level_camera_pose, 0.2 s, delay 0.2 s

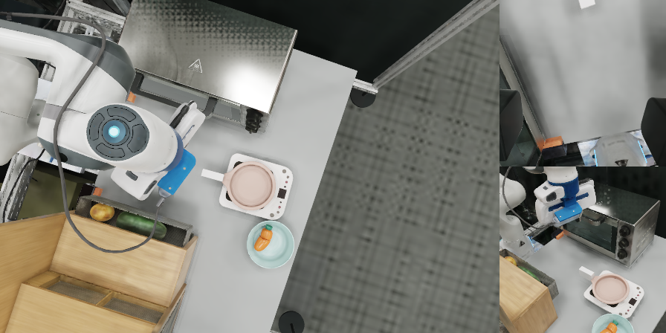R -156 676 51, 2 100 -2, -59 -1 -81, 46. Camera 941, 0 100 4, 100 0 0
R461669263502600498441499419046

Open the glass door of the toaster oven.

R454669278501600499404500471045
